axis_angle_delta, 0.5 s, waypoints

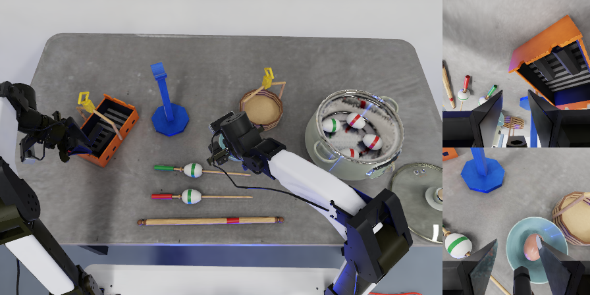R 394 -29 103, 56 26 -79, 53 -84 10, 55. L 369 348 113, 7 -49 -87, 90 41 -15, 36. Camera -6 -1 852, 45 -1 -89, 1 -100 2

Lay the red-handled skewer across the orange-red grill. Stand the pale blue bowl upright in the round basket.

right position: 0.1 1.1 -1.1; rotation: 0.18 -0.88 0.43 9.3; gripper: 5.6
left position: -2.2 -1.6 -0.2; rotation: -0.02 -0.52 -0.85 23.6; gripper: 3.5
